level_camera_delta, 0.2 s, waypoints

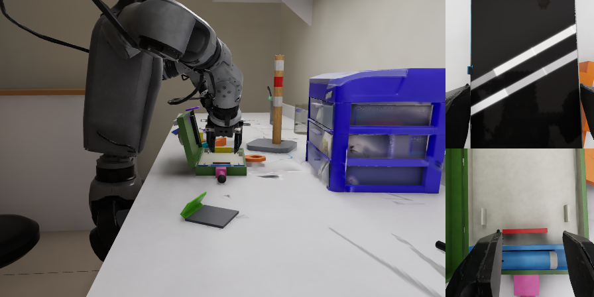R 3 154 710, -2 84 54, 100 6 -6, 41. L -3 134 1052, 45 83 -33, -38 -15 -91, 73. Camera 208, 0 21 98, 100 0 0

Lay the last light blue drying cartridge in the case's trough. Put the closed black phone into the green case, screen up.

R513493503515500496497 L512489477495514500459
